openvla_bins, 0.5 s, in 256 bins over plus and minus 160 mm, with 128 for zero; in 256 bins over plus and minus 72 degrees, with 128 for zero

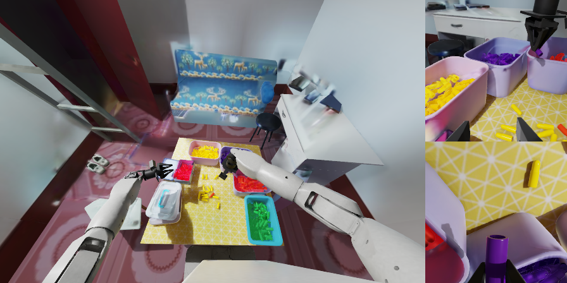R 107 189 899, -5 54 84, -82 -50 28, 14. L -255 162 831, 93 -23 30, 37 73 -57, 34. Base. Camera 1003, 0 -63 -78

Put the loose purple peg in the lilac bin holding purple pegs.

183 72 199 139 118 96 32 128 128 128 128 128 128 99 128 128 128
